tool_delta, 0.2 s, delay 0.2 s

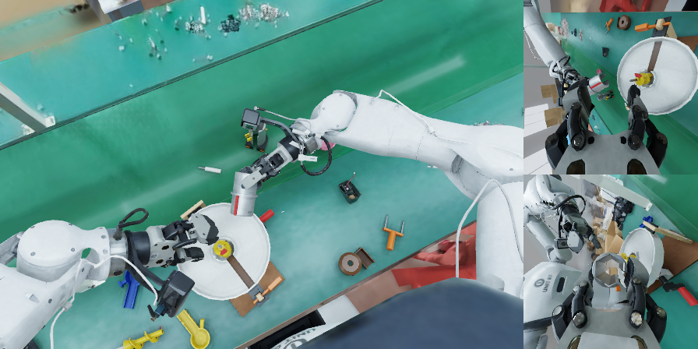R -37 642 200, -79 12 -60, -11 94 33, 54. L -107 605 75, 80 58 17, -41 73 -54, 63. Camera 910, 0 95 33, 100 0 0

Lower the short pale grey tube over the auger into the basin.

R479467519521503526459 L513490495521495528506
